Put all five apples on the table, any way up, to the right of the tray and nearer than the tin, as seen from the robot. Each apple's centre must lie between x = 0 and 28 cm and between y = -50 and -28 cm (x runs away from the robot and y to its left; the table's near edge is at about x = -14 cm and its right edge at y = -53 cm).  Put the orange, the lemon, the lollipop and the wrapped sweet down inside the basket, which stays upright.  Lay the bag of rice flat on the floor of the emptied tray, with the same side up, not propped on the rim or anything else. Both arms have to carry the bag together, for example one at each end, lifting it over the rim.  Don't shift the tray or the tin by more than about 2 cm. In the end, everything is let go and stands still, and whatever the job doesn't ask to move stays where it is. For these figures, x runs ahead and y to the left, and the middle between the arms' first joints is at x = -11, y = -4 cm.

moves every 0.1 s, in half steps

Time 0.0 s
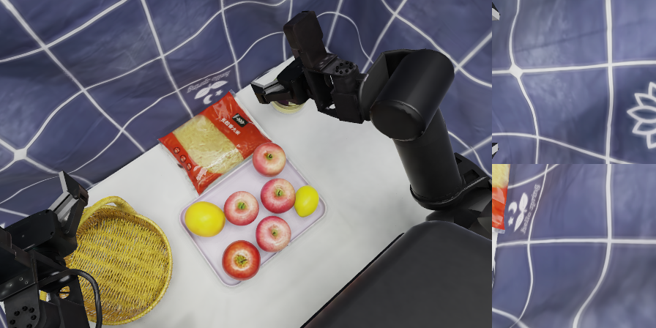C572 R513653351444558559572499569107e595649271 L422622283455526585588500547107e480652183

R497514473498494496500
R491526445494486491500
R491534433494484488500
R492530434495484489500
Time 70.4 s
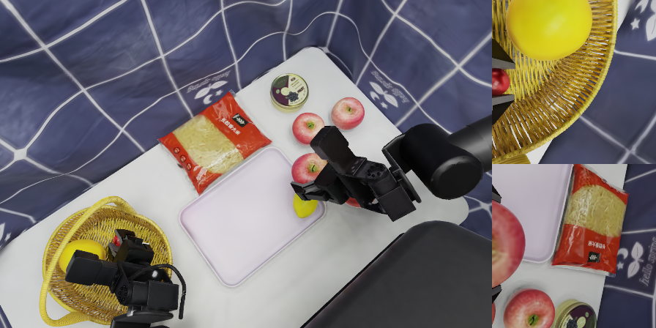C572 R534680304452579539563500577079e633597306 L432696270447567552544469584027e484648160

R498496503 L494506505502500501515
R499498504 L498502503500500500515e484498499
R499498504 L515478486500500500512e489490478
R499498504 L527456472
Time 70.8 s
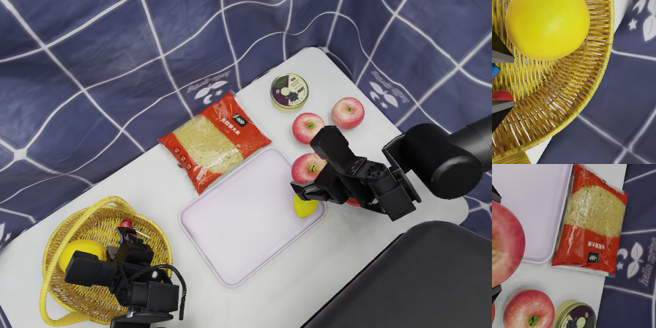C572 R534680304452579539563500577079e634597306 L433694269447566553544469584040e483647158

L538448466
L524466475
L524466475
L528460470
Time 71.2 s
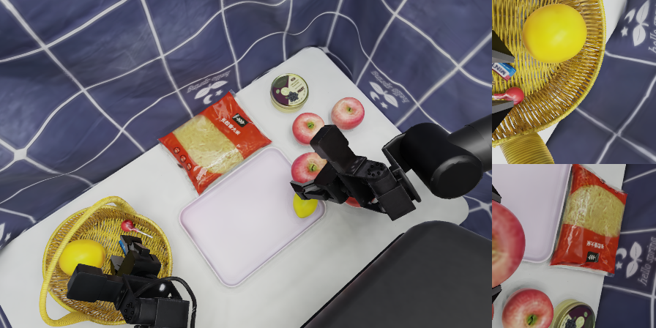C572 R534679304452578539563500577079e634597306 L439685264446566553544469584040e485644151

L529460472
L524468475
L516480484
L512484486
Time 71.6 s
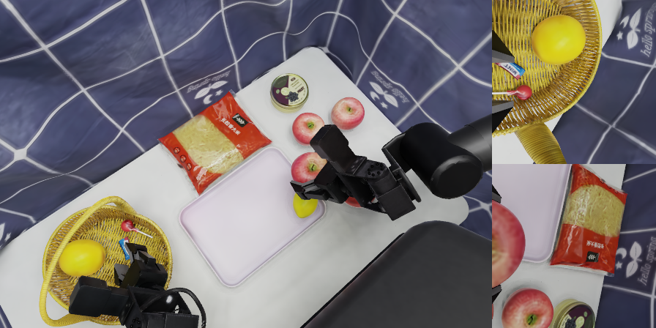C572 R534679305452578539563500577079e634597306 L443679260447566553545469584040e486641147

L511484488
L511486488
L508488491
L507490490
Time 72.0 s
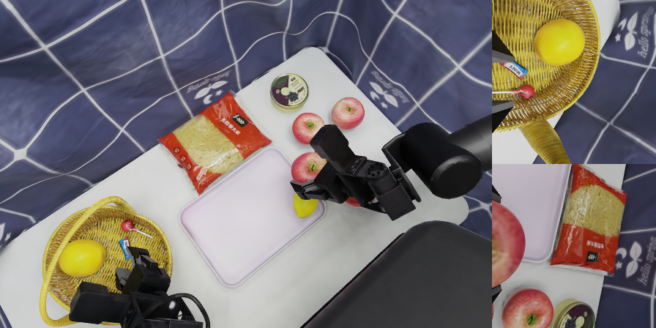C572 R534679305452578539563500577079e634597306 L445676258447566553545469584040e487639144

L507490493
L508492491e511498495
L507490493
L503494495
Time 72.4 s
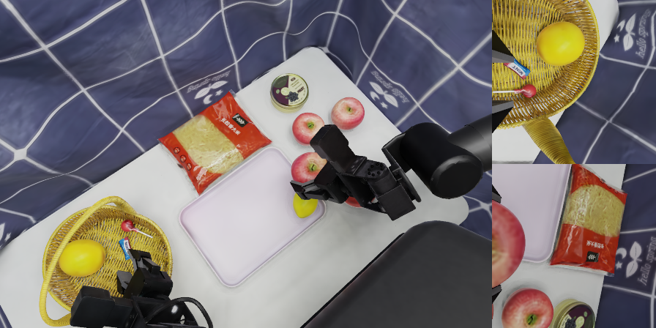C572 R534679305452578539563500577079e634597306 L446674257447566553545469584040e488639143

hold
hold
hold
R519500508498516499490 L529504508496514502540
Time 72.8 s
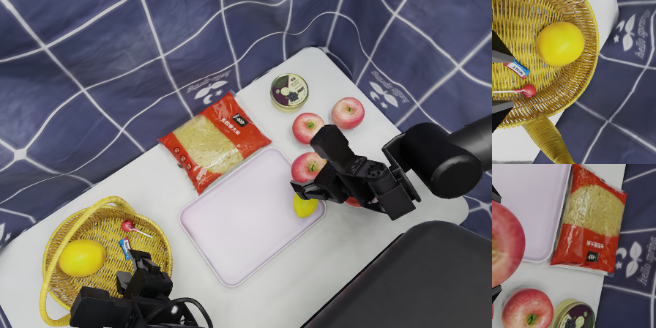C572 R534679305453578541565500576079e634597306 L447674257447566553546470583045e488638143

R536500518496532499490 L556508517494528505540
R546504515494538498490 L571508524494532505540
R547504516494538498490 L571508524494532505537
R545504512494536498490 L569506526497534505525
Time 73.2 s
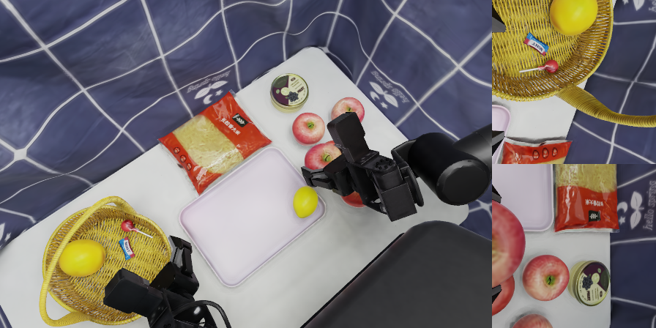C572 R542679310464579549582501558079e635596305 L459676260456567560562475574093e484638142

R546504515494536498490 L569506526495534507514
R544504513493536500490 L569506523495534507500
R546504515494538498490 L571506524497534505500
R546504515492538497490 L568506525494532505500e489514524
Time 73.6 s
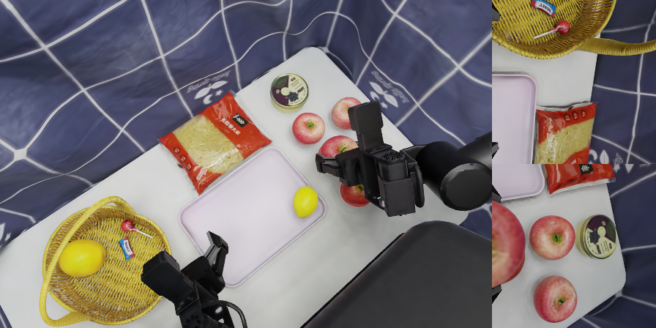C572 R553679315482582554596502529079e636596304 L475678265470568567581481555106e479639145

R544504513494536498490 L569506526494532505500e491518530
R542502517496536499490 L568502528497532505500
R545504516494536498490 L568504525497534505500
R542502517496536499490 L568508525495534507500
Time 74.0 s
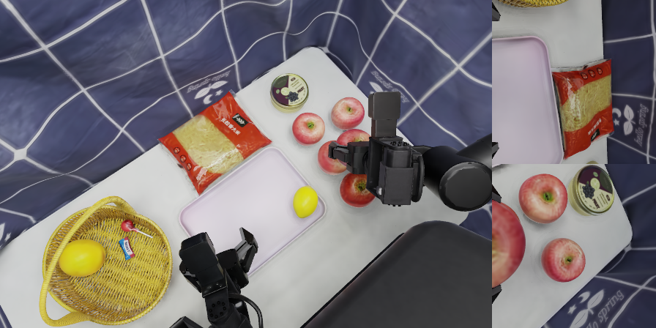C572 R562679319497584554600502502079e636596304 L489679270484570570593486535106e476643153

R541502518496538499490 L566508524495532507500
R539508514494538498490 L569506526495532507500
R536510515496536499490 L567506527495532507500
R533516513496536499490 L568506528497534505500
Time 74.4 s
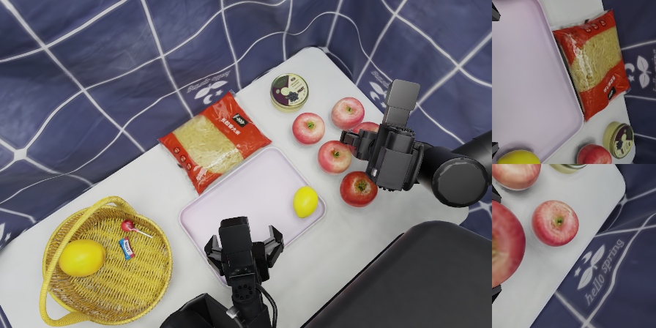C572 R571681323513586550596501473079e636598304 L504681275497572569599492512106e474647163

R531520512496538499490 L569506526497534505500
R531532514497522501490 L568506525495532507500e509520564
R535546517497506501490 L569506526495532507500e511518568
R539556514 L569504526495532507500
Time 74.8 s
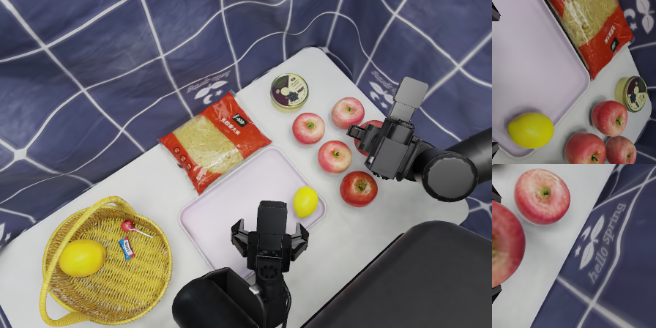C572 R577688327519587546592501461079e635600304 L518683279510575565599496489106e475650176

R532562510 L568506525495534507500
R522562503 L568506525495534504500
R517558500 L565506525494532505500
R509540497 L553504522497526505500e484494576
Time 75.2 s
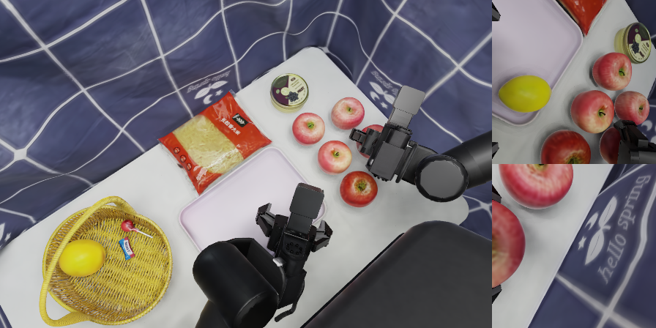C572 R581699329520586546592500460079e634603303 L532684283522578558594498466106e476652191

R505524493 L542502517498520503500e476490563
R499518494 L513506509499510504500
R499518494 L504500505
R499512494498500499522
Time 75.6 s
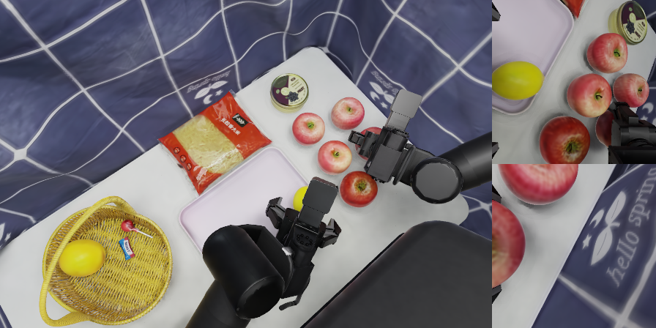C572 R582702329520586546592500460081e634605302 L535684285525579556592499460106e473650198

R500506493498500499522 Le474490513
R496474488500500500524 Le469488517
R494448484499500502512 L493504503
R494446484499500502505
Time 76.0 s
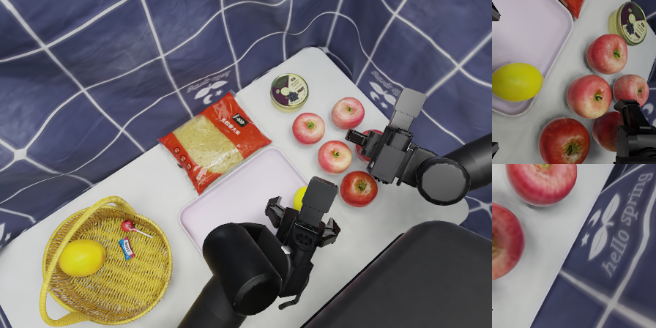C572 R581696327520587546592500460106e635603303 L535684285525579556592500460106e469649200

R492454490
R494472491 Le473488515
R496476495 Le470486516
R497476493 L494504501
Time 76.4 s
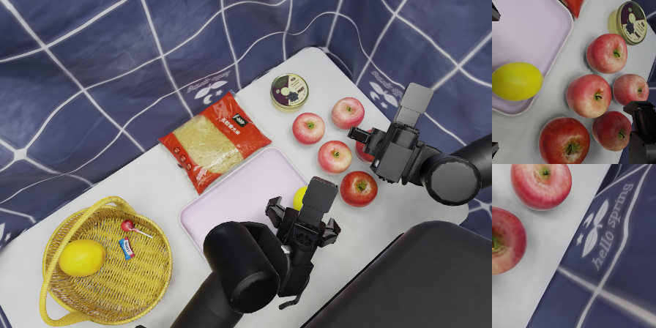C572 R581689325520587546592500460107e636599303 L535684285525579556592500460106e467648201

R495478494
R496482495
R498484496
R497486498 Le480490511
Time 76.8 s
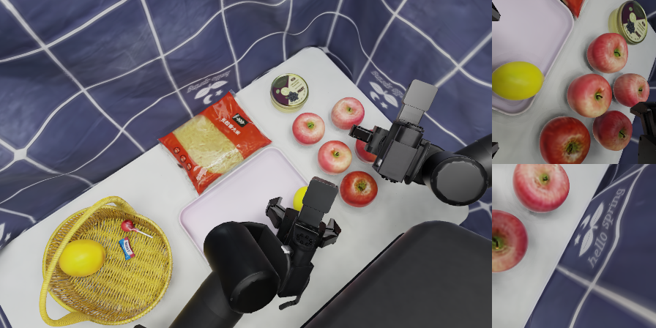C572 R580686325520587546592500460107e637597303 L535684285525579556592499460106e467648201

R495486497 Le480490511
R496486495
R498492496
hold
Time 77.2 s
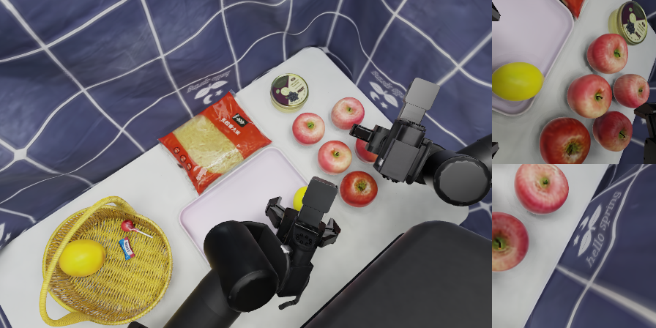C572 R580684324520587546592500460107e637596303 L535684285525579556592500460106e465647202

hold
hold
hold
hold
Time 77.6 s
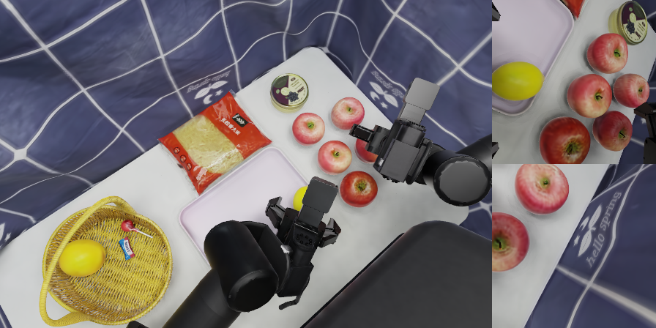C572 R580684324520587546592500460107e637596303 L535684285525579556592500460106e464647203

hold
R471492507497490505464 L504524512502500501476
R444486515493482510464 L507546525502500501476
R431478523496480512472 L512556525500500500481
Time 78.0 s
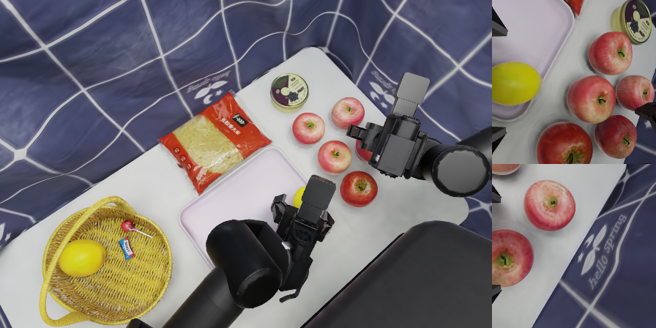C572 R573682325513589544595503468076e636595304 L536690288524579557592500461085e464646204

R430480524496480512491 L513550524500500500495
R428484523495480514500 L511550520
R430484524496480512500 L511546520
R448488520497486508500 L508532513
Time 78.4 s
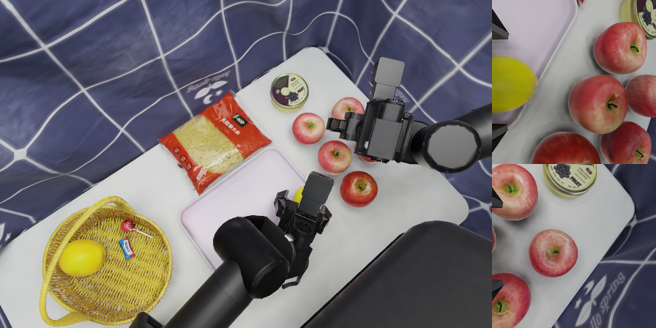C572 R559680329499591541598509481072e635594306 L538700293524579557592500461083e466646206

R463492516498490506500 L507518507
R453496516496486509500 L504506505500500500460
R435496521494480513500 L503500502500500500460
R429494526495480514500 L503498502500500500466
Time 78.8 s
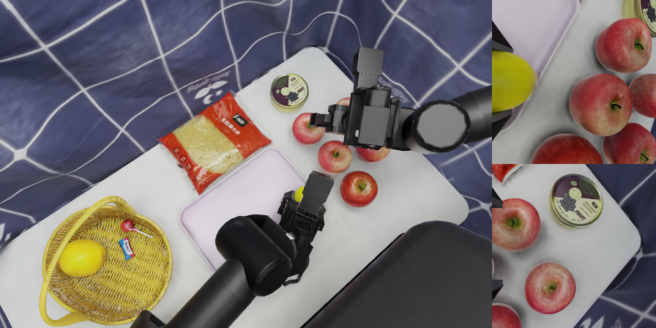C572 R548679332488592537599515493072e633594308 L538702293524579557592500461055e467647207

R431494526495480514500 L502498501500500500484
R434498522495478514500 L502498501500500500484
R444500522495480514500 L502468501500500500484
R453502519494480513500 L503438499
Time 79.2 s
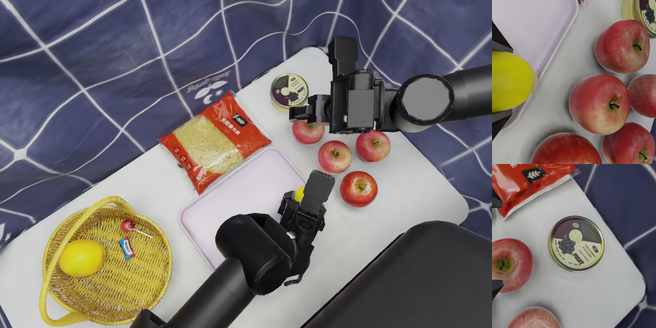C572 R536679336474592530597525507072e630596310 L538698293523579556592501461055e467647207

R456500518495480511500 L504420505
R471498514498488506500 L502448504
R470502511497488508500 L481462492
R462506510492482512500 L461462476e461490483
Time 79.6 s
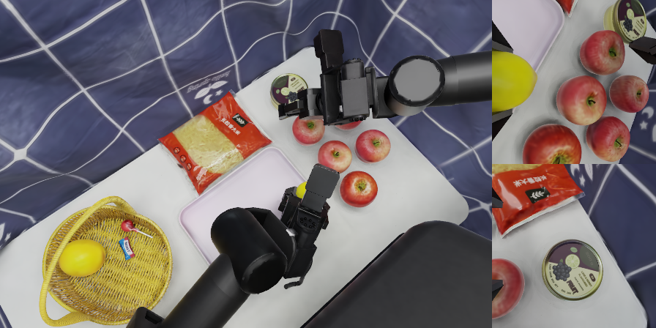C572 R529680338465591523593532518072e627597312 L536688291524579556592500461055e466646207

R456506518494480513500 L449454475e454486478
R471502517497488508500 L464468485
R471504514497488508500 L466468486
R460506512495482511500 L458460476
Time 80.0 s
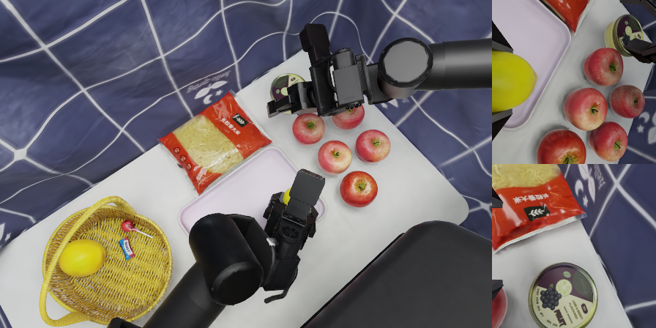C572 R522681340456589515588539528072e623600314 L528680287524579556592500461055e459644204

R457506517495480511500 L451454476
R449508521493476514500 L472474488
R444512522491474516500 L491492499
R462508520496484509500e462528510 Le484490506
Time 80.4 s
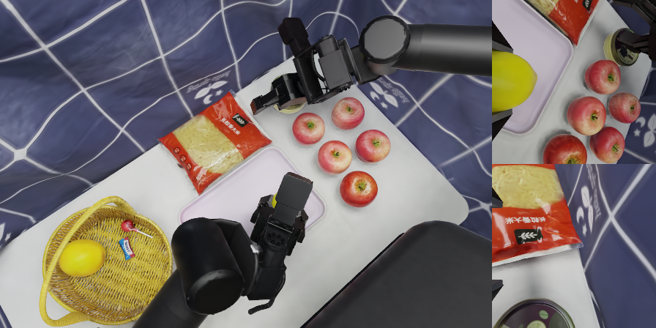C572 R513683343446584502578548540072e615604317 L524676285524579557592500461055e456643202

R470508516495488507500e464526507 Le481488506
R469510510493486510500
R470510511494486508500
R475506512497490508500
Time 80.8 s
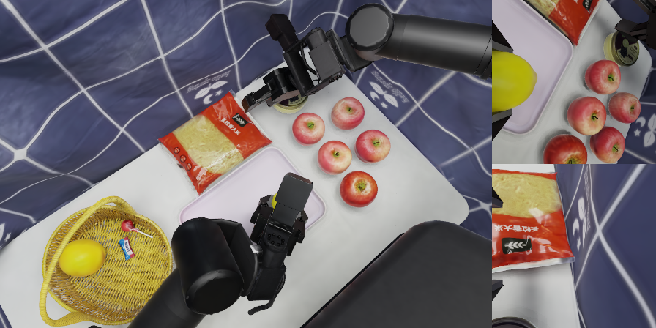C572 R508684345442581494571554545072e609608318 L523676284524579557592501461055e454642202

R478506507498492506500
R483506503498492503500
R483504503498494503500
R484504506498494503500
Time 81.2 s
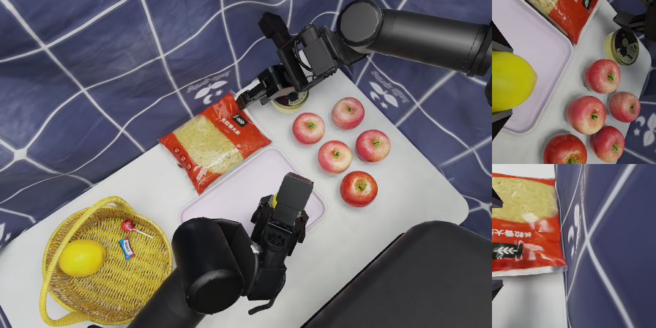C572 R504685347440579490566557549072e604609320 L523676284524579557592500461055e454641203

R486506503498492503500
R486504503498494503500 Le491494503
R492502502 Le491494503
R496502499
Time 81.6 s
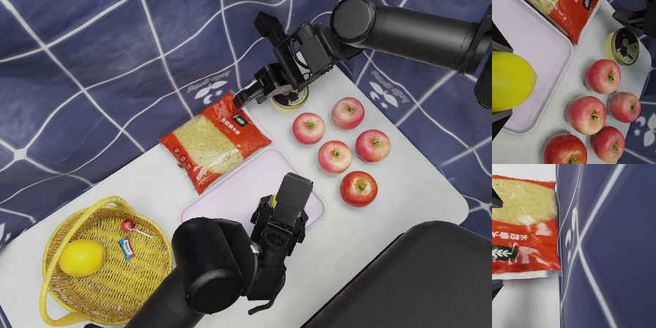C572 R502686348439578487564559550072e601609320 L523676284524579557592500461055e453641203

hold
hold
hold
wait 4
L472500488501484498490
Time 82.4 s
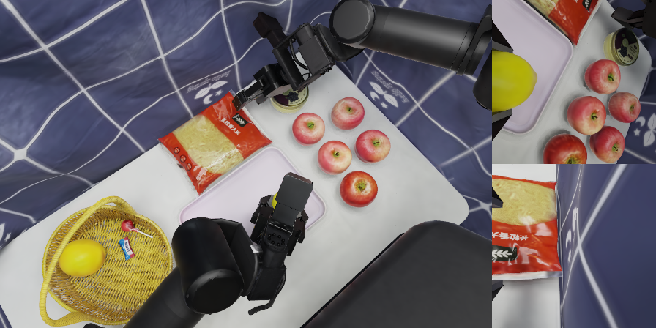C572 R502686347439578487564559550072e600609320 L522675284523579558593501463055e452641201

L445500477499468497490
L438504467497462498490
L441500469499462497490
L441500466499462497490
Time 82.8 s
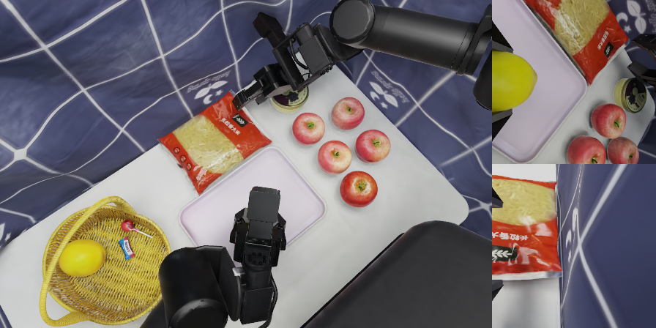C572 R502686347439578487564559550072e600609320 L509676279507579561599499490055e451641188

L439502465499462497490
L441502466499462497490
L439502468498462499490e517502434
L439500468499462497490e522500437
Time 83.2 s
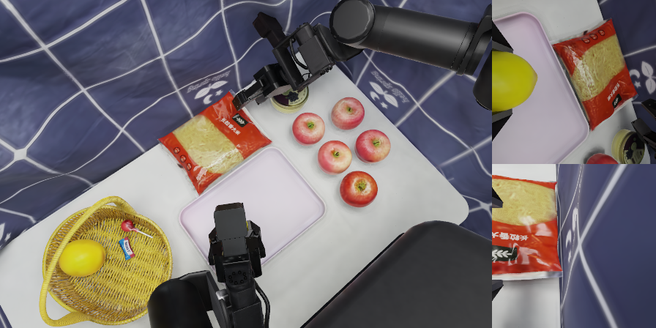C572 R502686347439578487564559550072e600609320 L497676273492579561599499514055e452641176

L439500468499460497490
L438502467499460497490
L439502468499462497490
L438502467498462499490
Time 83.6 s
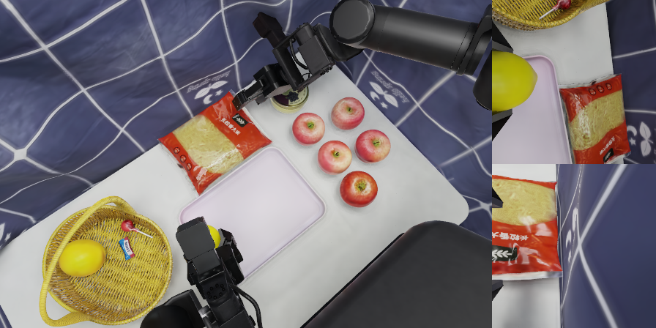C572 R502686347439578487564559550072e600609320 L482676266474579555589497545055e455639164

L438500467499462497490
L438500467499462497490e531500458
L437500469498462499490e538504463
L439500468499460497490
